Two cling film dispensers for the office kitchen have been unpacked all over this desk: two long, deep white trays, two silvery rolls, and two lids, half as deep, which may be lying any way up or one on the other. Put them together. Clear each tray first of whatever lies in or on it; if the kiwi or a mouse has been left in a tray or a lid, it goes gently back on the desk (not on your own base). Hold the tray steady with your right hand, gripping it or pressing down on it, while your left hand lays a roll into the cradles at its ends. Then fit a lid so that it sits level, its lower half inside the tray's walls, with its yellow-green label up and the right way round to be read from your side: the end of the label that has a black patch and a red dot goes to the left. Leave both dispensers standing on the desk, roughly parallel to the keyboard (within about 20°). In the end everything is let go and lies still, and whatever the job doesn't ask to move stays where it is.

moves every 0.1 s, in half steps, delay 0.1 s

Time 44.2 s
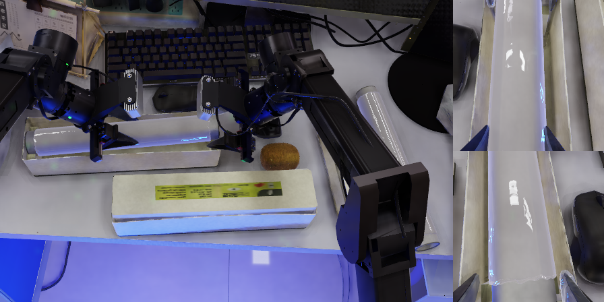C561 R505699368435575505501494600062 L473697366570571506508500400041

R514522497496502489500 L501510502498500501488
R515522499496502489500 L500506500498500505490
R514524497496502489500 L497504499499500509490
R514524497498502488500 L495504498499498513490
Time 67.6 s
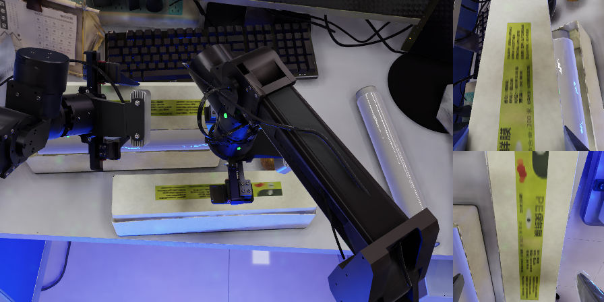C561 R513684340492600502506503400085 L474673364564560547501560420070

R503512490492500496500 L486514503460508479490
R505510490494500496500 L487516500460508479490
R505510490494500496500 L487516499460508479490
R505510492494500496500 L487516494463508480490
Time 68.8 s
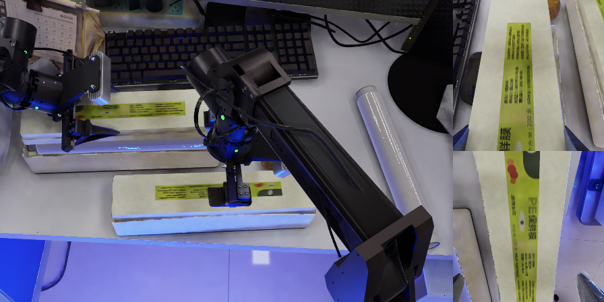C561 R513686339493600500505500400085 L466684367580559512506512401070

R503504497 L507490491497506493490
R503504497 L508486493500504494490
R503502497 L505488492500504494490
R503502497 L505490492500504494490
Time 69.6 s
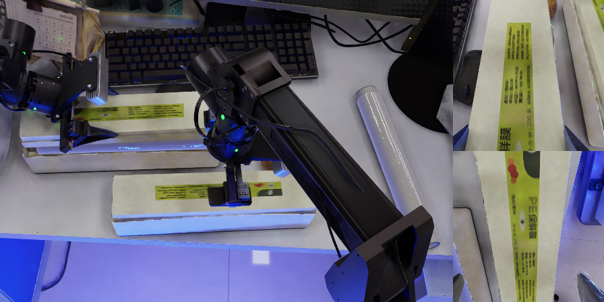C561 R513685339493600500505500400085 L466685367581558510506509401070

R503504497 L508488493500504494490
R503504497 L508488493500504494490
R503504497 L505488492500504494490
R503504497 L506488493500504494490
R503510497 L508498488500504489490
R503516497 L510506486499506485490
R501518497 L509512490500506487490
R502514499 L507508495503504490490
R502512499499500498500 L507510489502504493490
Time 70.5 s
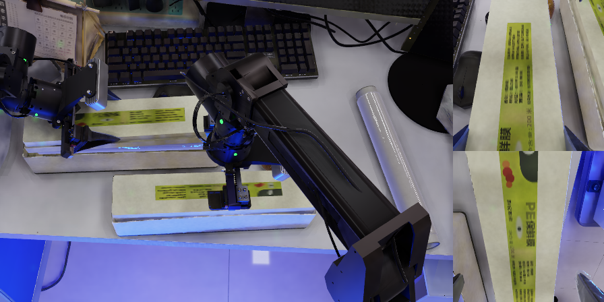C561 R513689338494600499505499400085 L467688366583555509505509401070

R501512497 L507504485500504494490
R501516497 L504496482500504494490
R501518497 L501492480502504493490
R502514499 L494490485497504493490
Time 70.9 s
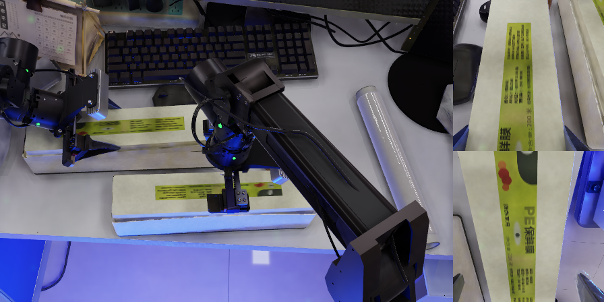C561 R513691338494600498505498400085 L466692364583555509505508400070

R503514497499500498500 L489494489489504493490
R503516497 L489494493483504494490
R502520499 L490496495481504494490
R500522500 L495500493486504497490
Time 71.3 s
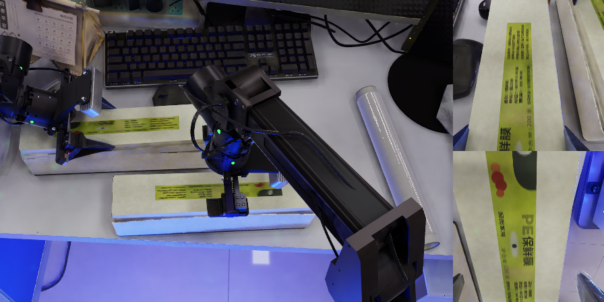C561 R513695338495600497505498400085 L464692364583555506505503400070

R500520500 L500502494492504501490
R502518499 L502504495495502504490
R502516499 L505506496498502505490
R502510499 L506508498
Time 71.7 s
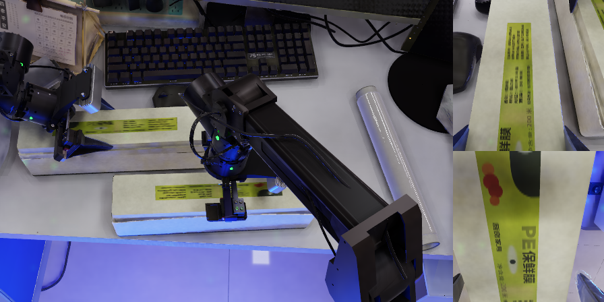C561 R513700338495600497505498400085 L464693365582557503504499400070

L507508497499502503490
R502498499500500500460 L507504497
R502498499500500500460 L508500499499502498490
R503498497500500500460 L507498497499500496517
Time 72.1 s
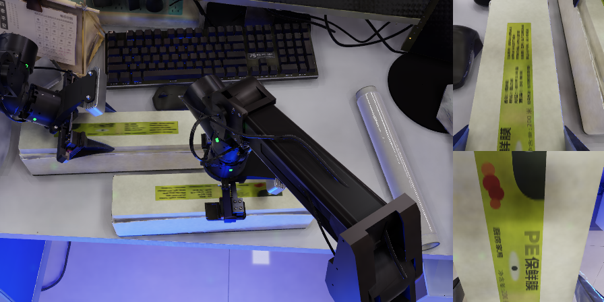C561 R513700338495600498505498400080 L464695365580559503504499400070

R503498497500500500460 L507496495499500496517
R503498497500500500460 L506494493499502496514
L504490494
L504490492
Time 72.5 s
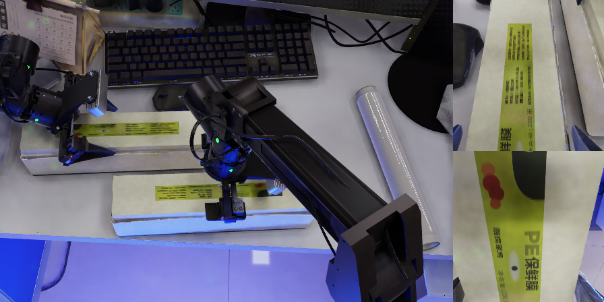C561 R513700338495600498505498400080 L464696366581559503505499400085

L505492492
L505494492
L504492492
L501490491
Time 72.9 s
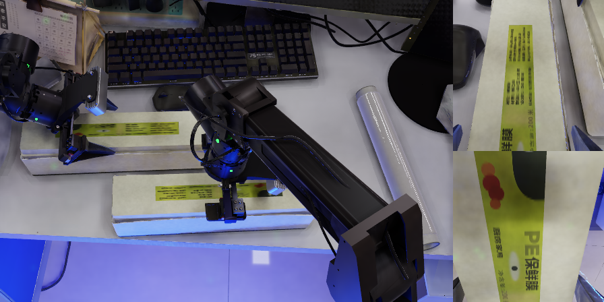C561 R513700338495600498505498400080 L464695366581559503505499400085

R502496499 L495482491
R500492500 L488474492
R500478500 L475458486
R499464503 L465446481
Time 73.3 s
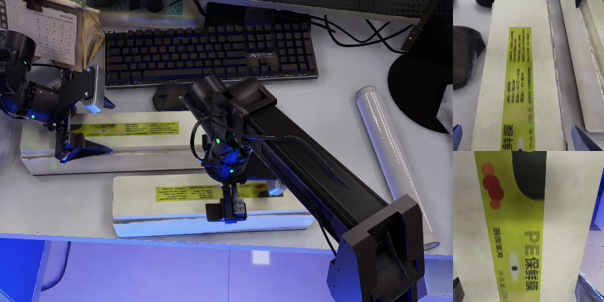C561 R513699337495600497505498400080 L462693365580559503504499400085

R499446503 L456428474
R500434500 L452418469500502494500
R502460499 L473444474498502494500
R501490497 L493472481499504496500
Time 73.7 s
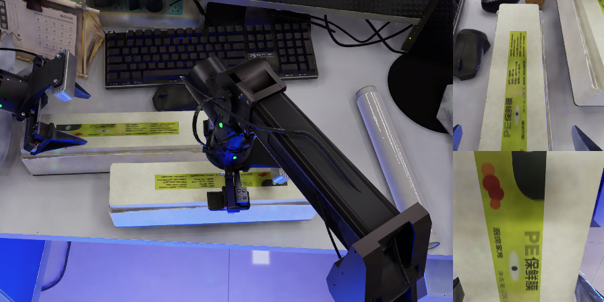C561 R513689338494600499505499400080 L453683363581559504505499400085

R501504497 L508490486499504496500
L507492491
L505492492
L505490492
